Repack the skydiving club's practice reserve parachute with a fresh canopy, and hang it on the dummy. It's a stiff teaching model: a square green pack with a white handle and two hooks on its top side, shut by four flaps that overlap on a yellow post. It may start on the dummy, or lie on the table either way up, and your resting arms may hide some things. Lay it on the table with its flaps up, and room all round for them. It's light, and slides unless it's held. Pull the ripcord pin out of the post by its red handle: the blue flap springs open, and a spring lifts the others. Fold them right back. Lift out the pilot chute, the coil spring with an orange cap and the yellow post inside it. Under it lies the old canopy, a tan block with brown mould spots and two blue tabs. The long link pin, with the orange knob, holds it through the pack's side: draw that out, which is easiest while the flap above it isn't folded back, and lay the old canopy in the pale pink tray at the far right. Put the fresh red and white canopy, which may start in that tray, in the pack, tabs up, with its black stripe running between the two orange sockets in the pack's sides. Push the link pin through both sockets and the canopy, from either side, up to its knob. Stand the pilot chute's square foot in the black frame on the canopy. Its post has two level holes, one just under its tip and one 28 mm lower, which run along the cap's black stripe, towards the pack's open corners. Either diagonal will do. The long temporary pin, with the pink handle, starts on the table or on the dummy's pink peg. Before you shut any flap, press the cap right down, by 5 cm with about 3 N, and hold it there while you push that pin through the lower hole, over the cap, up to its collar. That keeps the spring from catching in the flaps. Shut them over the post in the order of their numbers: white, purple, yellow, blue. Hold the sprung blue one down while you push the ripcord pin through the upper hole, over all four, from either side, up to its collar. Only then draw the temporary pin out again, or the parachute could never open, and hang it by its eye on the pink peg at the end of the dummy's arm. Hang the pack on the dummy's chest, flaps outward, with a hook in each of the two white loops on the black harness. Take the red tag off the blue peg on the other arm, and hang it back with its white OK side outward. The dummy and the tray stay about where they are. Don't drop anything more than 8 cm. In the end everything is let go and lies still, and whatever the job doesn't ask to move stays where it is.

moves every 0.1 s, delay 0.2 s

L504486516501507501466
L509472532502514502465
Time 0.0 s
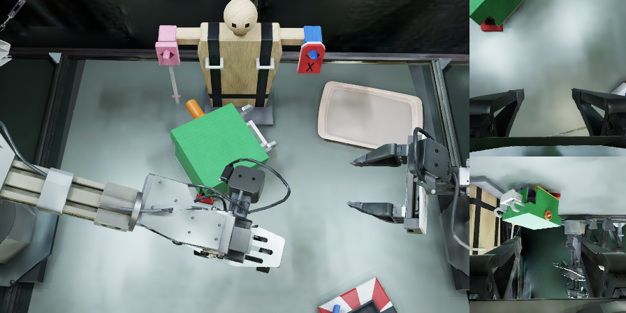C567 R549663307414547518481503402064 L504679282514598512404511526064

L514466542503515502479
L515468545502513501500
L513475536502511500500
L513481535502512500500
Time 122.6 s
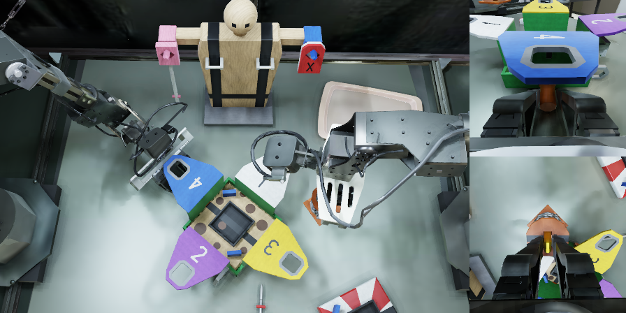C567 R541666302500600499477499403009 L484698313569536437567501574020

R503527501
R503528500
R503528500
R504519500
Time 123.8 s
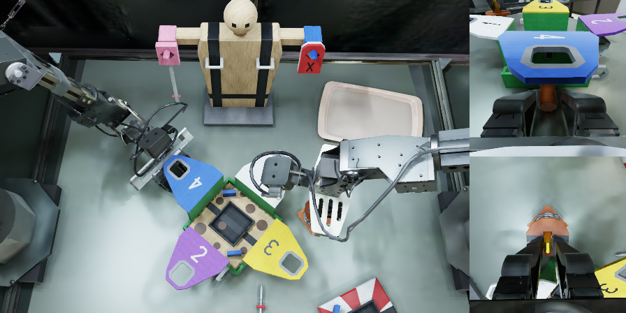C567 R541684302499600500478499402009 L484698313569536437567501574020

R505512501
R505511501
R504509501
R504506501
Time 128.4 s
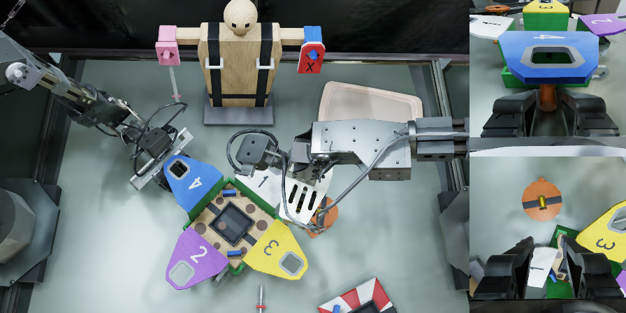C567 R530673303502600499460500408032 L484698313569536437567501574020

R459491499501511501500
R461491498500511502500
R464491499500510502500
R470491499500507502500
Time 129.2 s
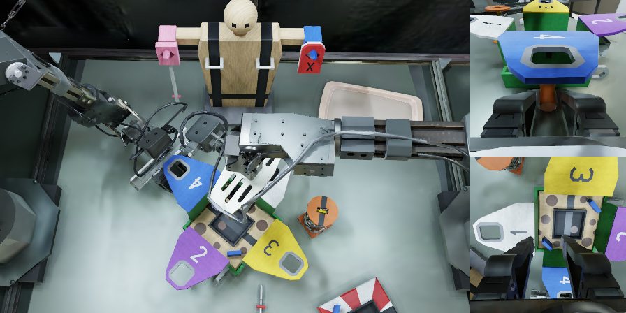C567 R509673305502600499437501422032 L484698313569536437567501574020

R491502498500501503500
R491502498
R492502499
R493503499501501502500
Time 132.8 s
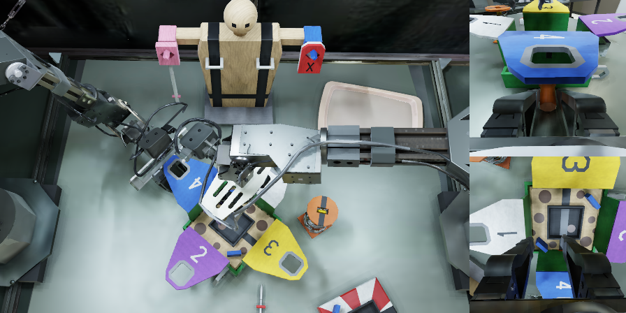C567 R505678304500600500436500424029 L484698313569536437567501574020

R502517499
R502518499
R502518500
R502512500
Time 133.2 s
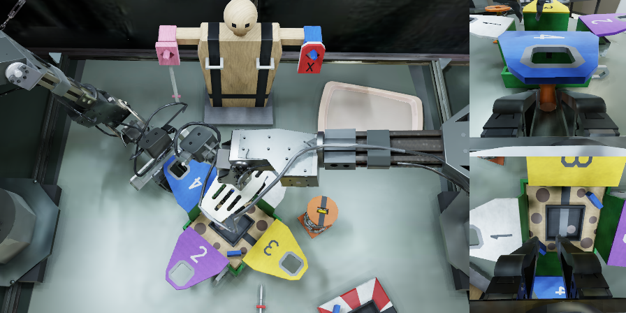C567 R505682304499600500435499424019 L484698313569536437567501574020

R502511500
R502511500
R502511500
R502511500
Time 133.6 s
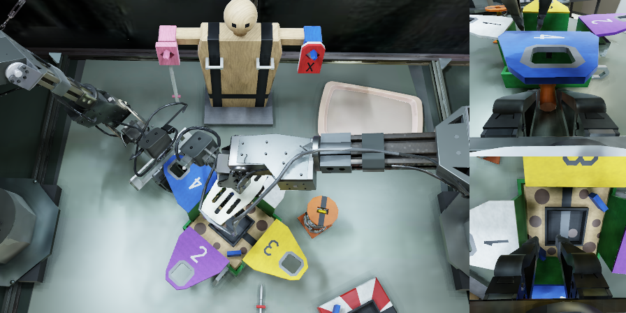C567 R504686304499600500435499424019 L484698313569536437567501574020

R503511500
R503512499
R502508499
R502505500
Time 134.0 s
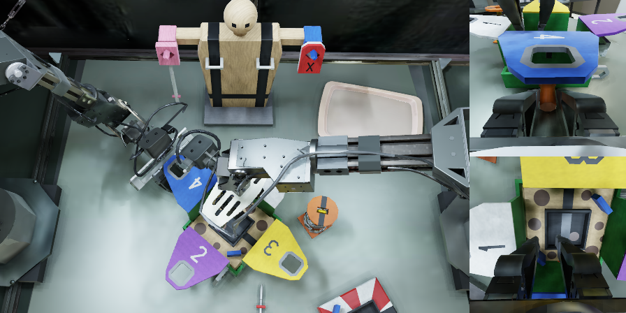C567 R504689304499600500435499424019 L484698313569536437567501574020

R502503499
R502502499
R502502499
R502502499
R502502499
R502502500
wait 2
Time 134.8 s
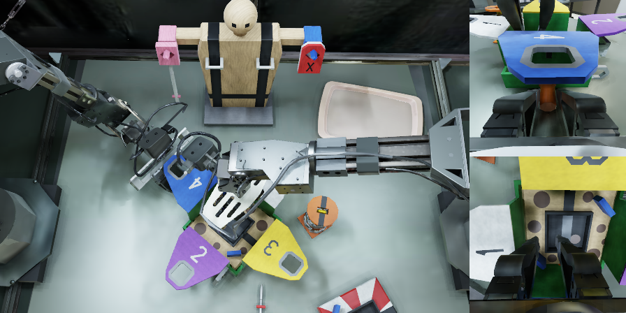C567 R505690304500600500435500424019 L484698313569536437567501574020

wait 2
R500504500
R500508500
R500507500
R500508500
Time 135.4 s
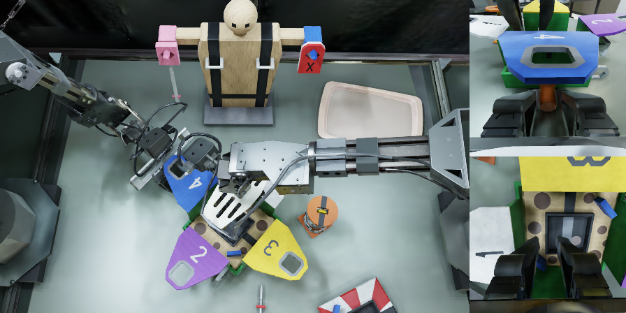C567 R505691304500600500435500424019 L484698313569536437567501574020

R500507501
R500507501
R500508501
R500509501
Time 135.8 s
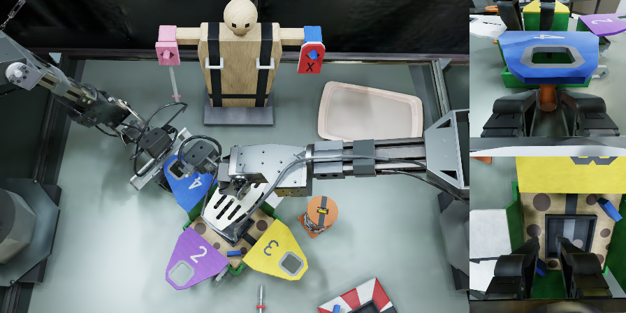C567 R505694304500600500435500424019 L484698313569536437567501574020

R501508501
R501505500
R501505500
R500504501
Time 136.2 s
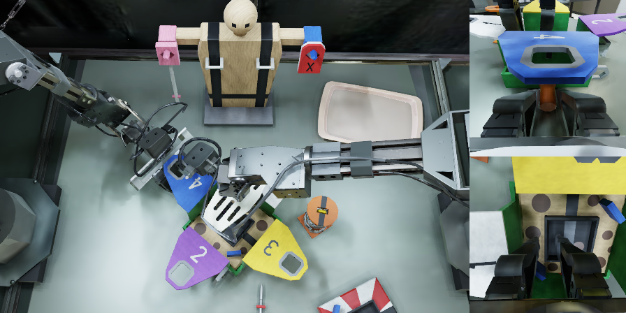C567 R505695304500600500435500424018 L484698313569536437567501574020

R500504500
R501504500
R501505501
R501505500
R501504500
R500504500
R501505501
R501505500
R501505500 L496500504
R501505500 L492499507
R501504501 L489499509
R502505500 L488499510
R503504500 L485499514
R503504500 L484499515
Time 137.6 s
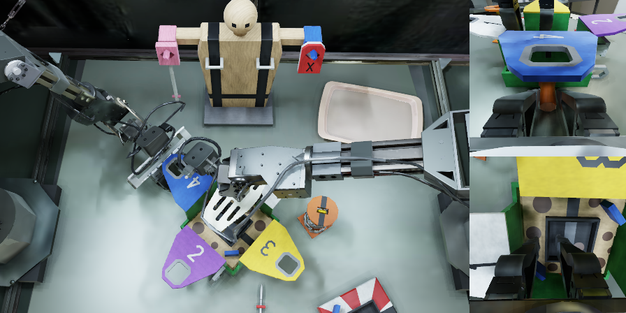C567 R504695304498600500435499424018 L483698314569535436568501574020

R503504500 L482500516
R503505500 L481499517
R503504500 L480499518
R503505500 L480499517
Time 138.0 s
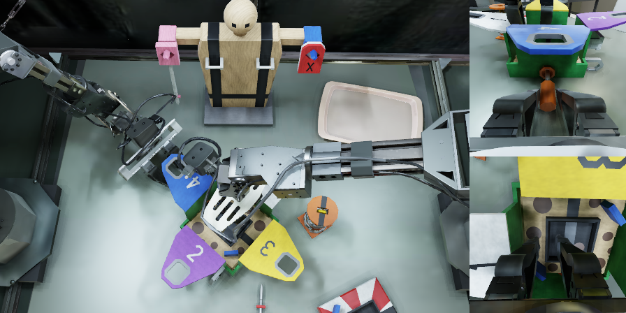C567 R504695304498600500435499424018 L478698318569535437567501574020

R503504500 L480499518
R503504500 L481499518
R503504500 L480499518
R503505500 L481499518
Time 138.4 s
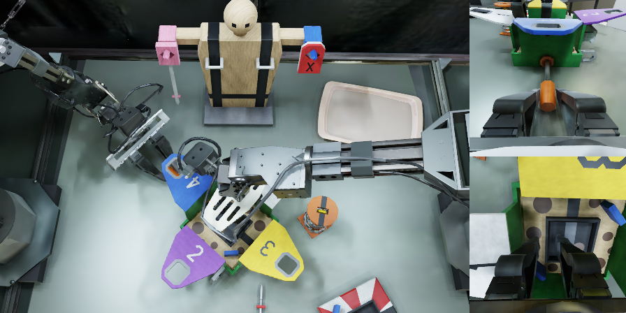C567 R504695304498600500435499424018 L471698324569535437567501574020

R503504500 L481499518
R503505500 L480500517
R503504500 L480501517
R503505500 L480501517
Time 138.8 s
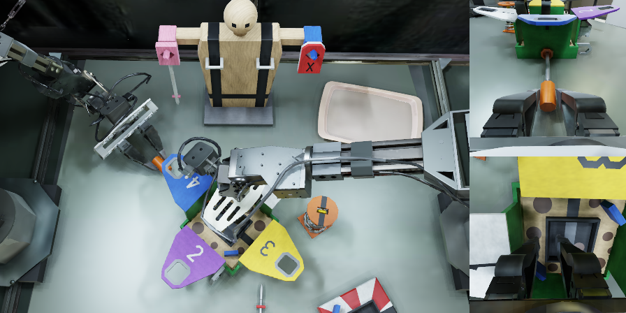C567 R504695304498600500435499424018 L465697330569535437567500574020

R503504500 L487501512
R503504500 L488501510
R503504500 L488501511
R503504500 L487501511
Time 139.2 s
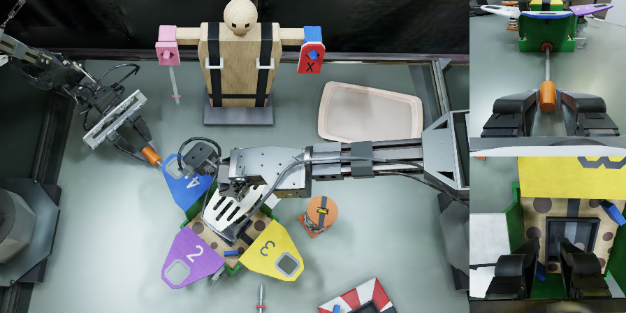C567 R504695304498600500435499424018 L459697334569535437567500574020

R503504500 L490501508
R503504500 L492501507
R503504500 L493501507
R503504500 L492501507
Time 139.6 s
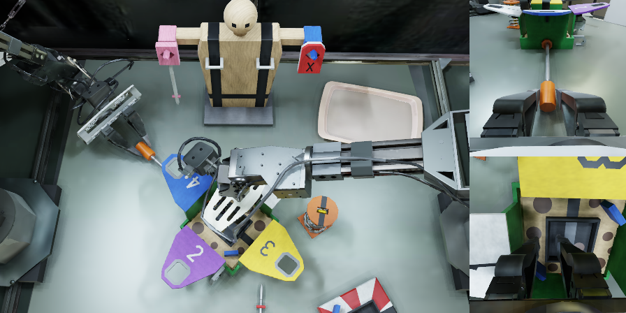C567 R504695304498600500435499424018 L456697337569535437567500574020

R503504500 L492501508
R503504500 L492501508
R503504501 L493501508
R503504501 L495501506
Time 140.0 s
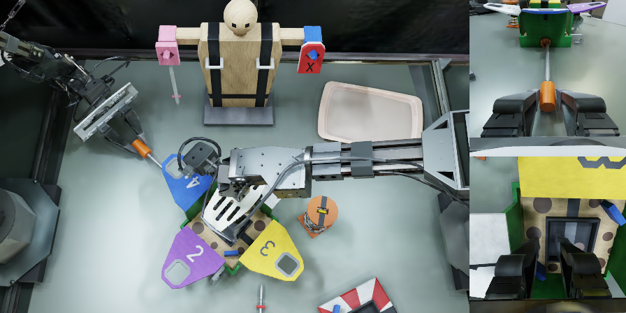C567 R504695304498600500435499424018 L454697338569535436568500573020

R503504501 L498501505
R503505500 L499501504
R503504500 L499501504
R503504500 L499501503
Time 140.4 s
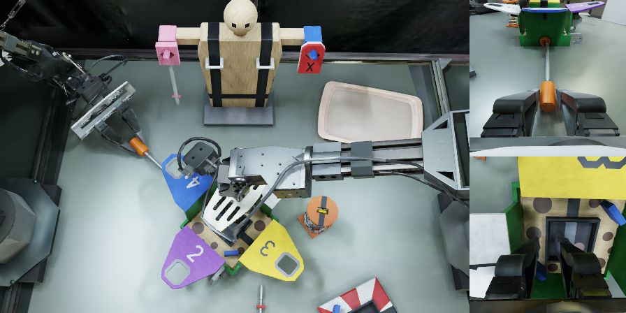C567 R504695304498600500435499424018 L453697339568535436568500573020

R503504500 L499500504
R503504501 L499500504
R503504500 L499501503
R503504500 L499500504
R503504500 L499500504
R503504500 L499500504
R503504501 L499500504
R503504500 L499500504
R503504500 L499500504
R503504500 L499500504
R503504500 L499500504
R503504500 L499500504
R503504500 L499501504
R503504500 L499500504
R503504501 L500500502
R503504500
R503505500
R503503500500500498482
R503502500500500498482
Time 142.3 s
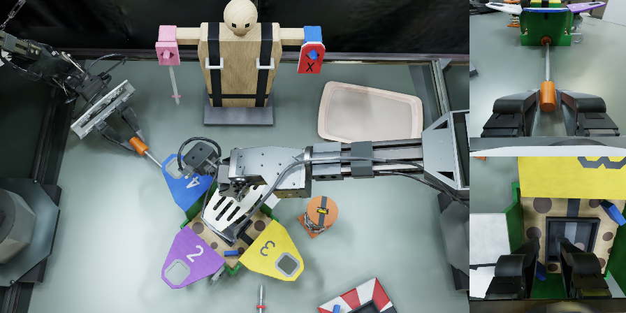C567 R504695304498600500435499424018 L453697340569535437568500574020

R503502501500500498494
R502502501500500499495
R501502501500500499495
R502502501500500499495
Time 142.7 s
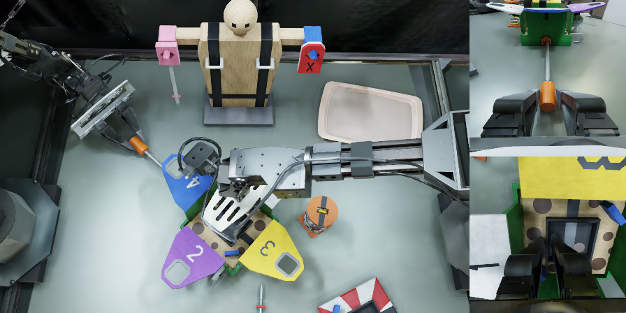C567 R504695304499600500435499424005 L453697340569535437567501574020

R502502500
R502502501
R502502501
R502502501
R502502501
R501502501
R501502501
R501502501
R501502501
R501502501
R501482500
R500461500
R497444501
R492431501500500504495
R492427500500500505495
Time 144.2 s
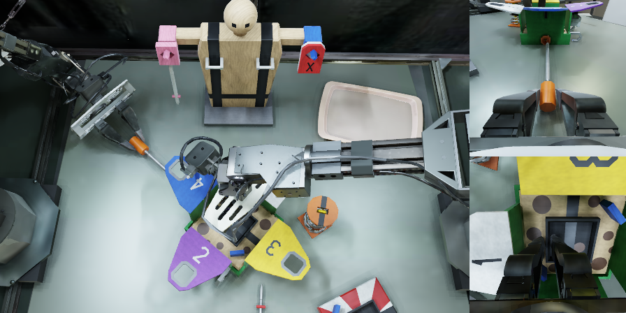C567 R507692304504600500435502424005 L453697340569535437567501574020

R493427500500500505495
R507441506500503505495
R520456511500506505495
R528467514500507505495
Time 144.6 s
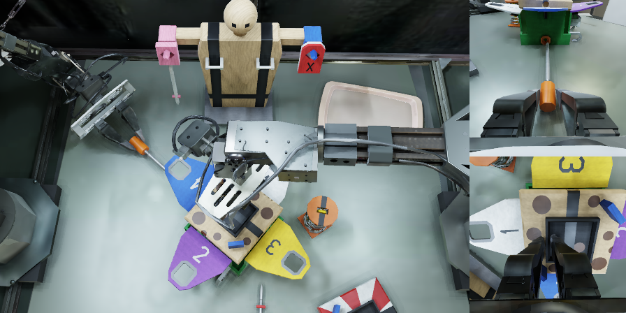C567 R506673304504600500435503424006 L453697340569535437567501574020

R533477519500509503495
R535483520500510503495
R537486520500511503495
R527488515500508503495
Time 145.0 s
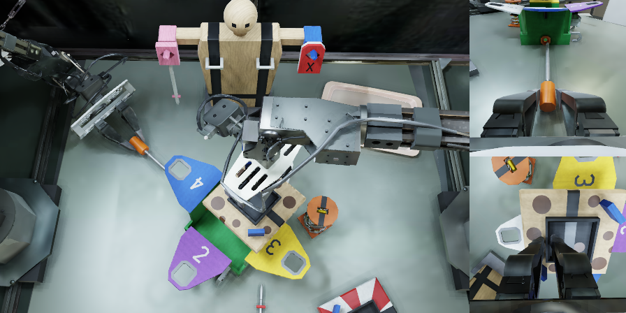C567 R517665307503600500430502429006 L453697340569535437567501574020

R527490516500508503495
R530491517501509503495
R535492519501511503495
R526492517501509503495
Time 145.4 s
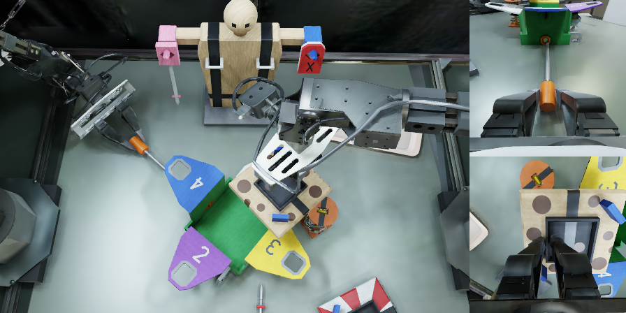C567 R528663312502600499424502435006 L453697340569535437567501574020

R526495517500509503495
R530496519500510502495
R535497522500512502495
R526497518501510502495
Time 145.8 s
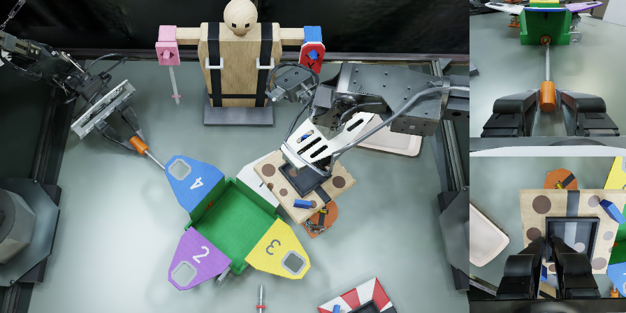C567 R539662317502600500418501443006 L453697340569535437567501574020

R525500519501510502495
R528503521501511502495
R532505525500514502495
R524503520500511502495
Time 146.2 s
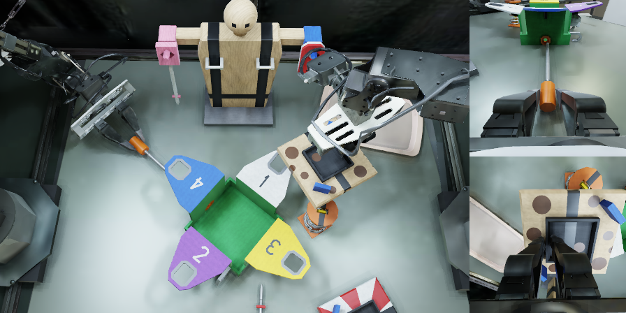C567 R549663323501600500412501453006 L453697340569535437567501574020

R524505519500511501495
R526506520501512502495
R532507525501514502495
R524505521501511501495
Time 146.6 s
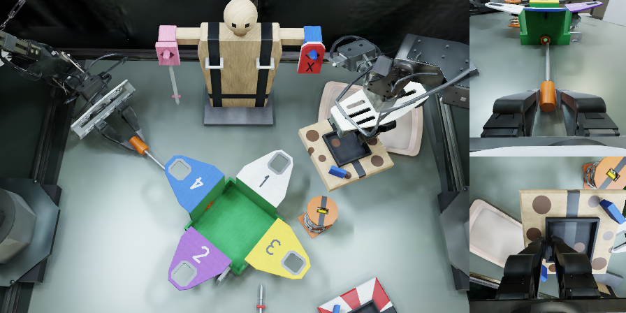C567 R559665329501600500406501465006 L453697340569535437567501574020

R522507521500511501495
R524511522500512501495
R529514527501514501495
R521510521501511501495
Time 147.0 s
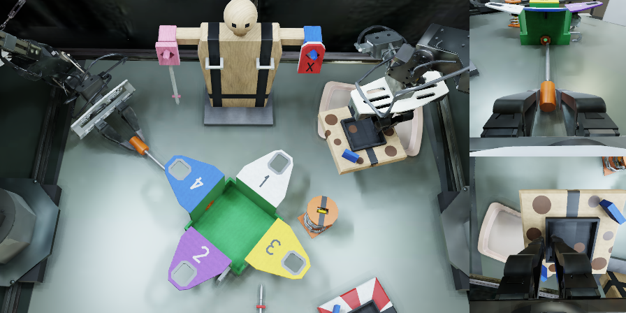C567 R568668336501600500402501479006 L453697340569535437567501574020

R517513522501511501495
R516519524500512501495
R519524529500515501495
R518529529500516500495
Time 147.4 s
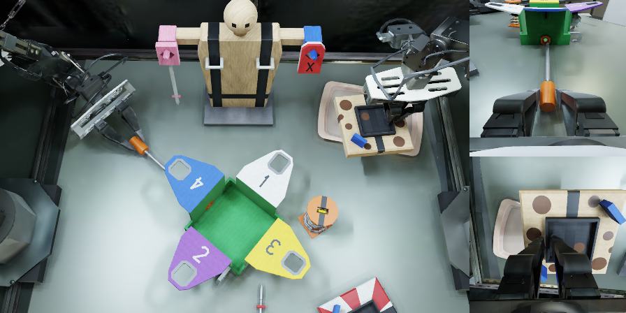C567 R576673343500600501400500492006 L453697340569535437567501574020

R513530526500515500495
R510529522500512500495
R508522518500509501495
R505519512500506501495
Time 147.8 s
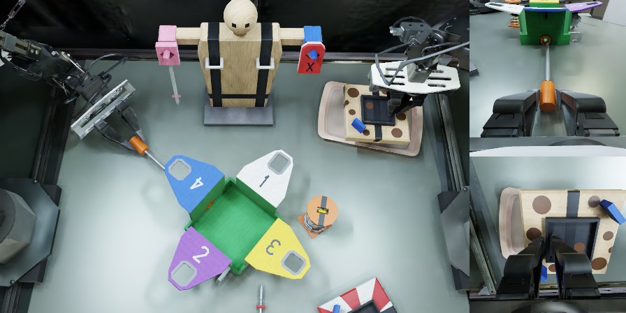C567 R581682352500600501400500510006 L453697340569535437567501574020

R504518507500505500495
R502517504500503500495
R502512503
R502510503
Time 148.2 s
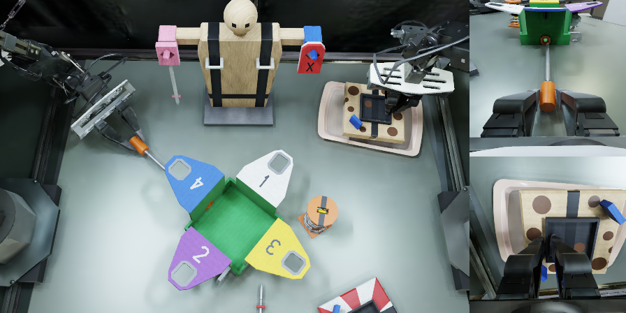C567 R583688356500600501401500515006 L453697340569535437567501574020

R502510502
R502510502
R502510502
R502510502
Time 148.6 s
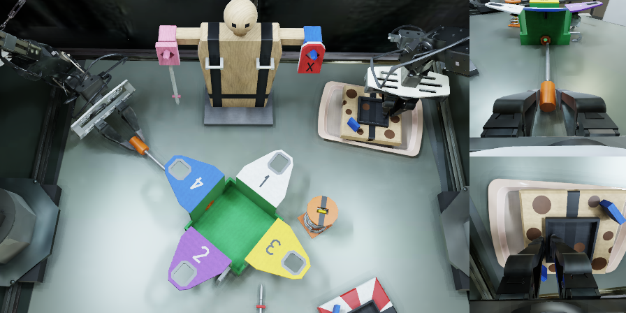C567 R583692356500600501401500516006 L453697340569535437567501574020

R503510501
R502507502
R502505502
R503504501
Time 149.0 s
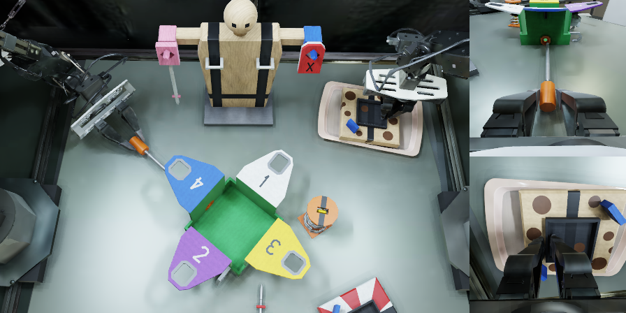C567 R583694356500600501401499516006 L453697340569535437567501574020

R502504500
R502504500
R502503501
R502503501
R502503501
R502503501
R502503501
R502503501
R502503500
R502503500
R502503500
R502503500
R502503500
R502502500
R502502500
R502503500
R502502500
R502503500
R502502500
R502503500
R502500501
R503498503
R503499505
R503500508
R501502507
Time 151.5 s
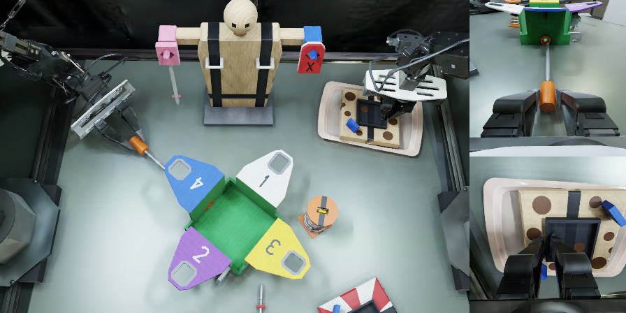C567 R583695356500600501401500516006 L453697340569535437567501574020

R501504507
R501503506
R501503506
R501503506
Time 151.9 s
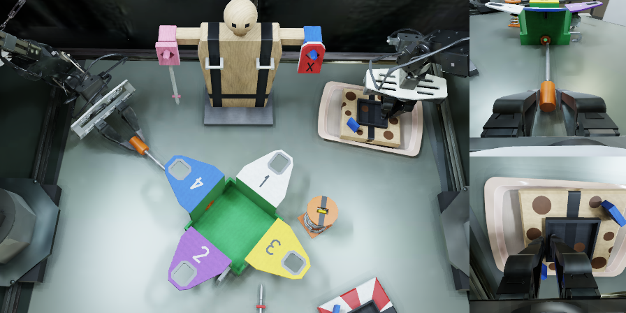C567 R583695357500600500401500517006 L453697340569535437567501574020

R501503505
R501503505
R501503505
R501502505
R502502504
R502502504
R502502504500501500515
R502502504500501500515
R501501503500500500511
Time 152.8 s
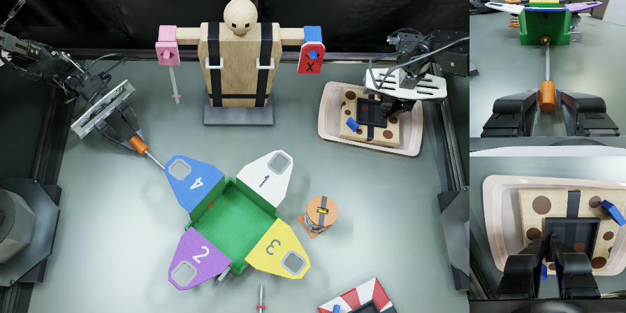C567 R583695357500600501401500517007 L453697340569535437567501574020

R500500504
R500500504
R500500504
R500500504
R500500504
R500482503
R499465501501499500500
R495462490502491501500
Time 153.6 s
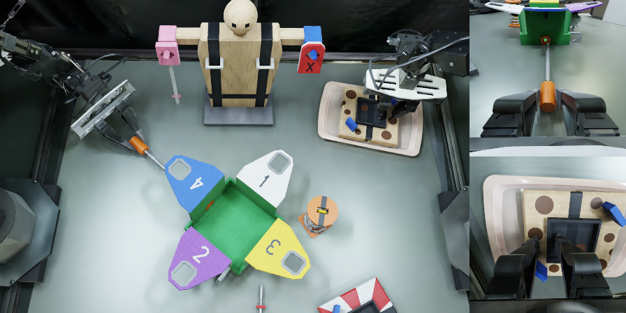C567 R584695357500600500402501517019 L453697340569535437567501574020

R490469480502484502500
R487482470501478502500
R488492464500477501500
R489496463500477500500
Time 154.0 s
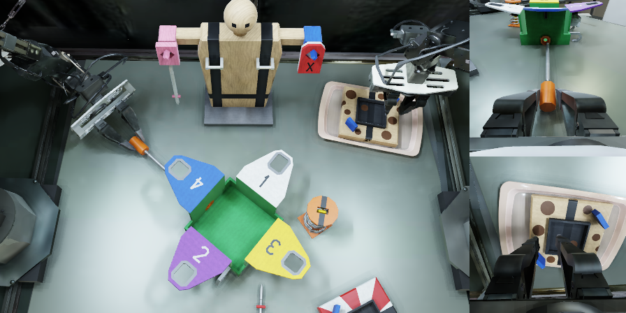C567 R583685352500600500400500506019 L453697340569535437567501574020

R489497463500477500500
R489497462500477500500
R490497463500477501500
R490497463500477501500
